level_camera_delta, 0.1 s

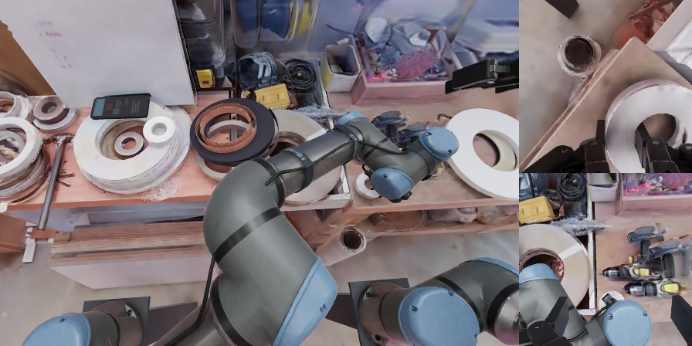R 388 351 330, -3 89 46, 100 1 5, 87. L 413 790 299, 0 100 0, -70 0 72, 27. Camera 762, 3 91 41, 100 -3 0

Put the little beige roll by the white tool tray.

L500504500500500500473
